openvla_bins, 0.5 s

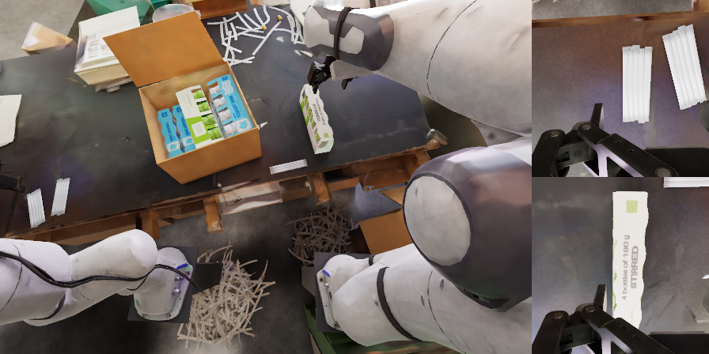R 196 -272 696, 1 35 94, -98 18 -5, 88. L -806 50 702, 4 35 94, -98 17 -2, 88. Camera 825, -4 -35 -94

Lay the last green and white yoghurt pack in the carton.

129 128 128 128 127 129 254 128 128 128 128 128 128 254
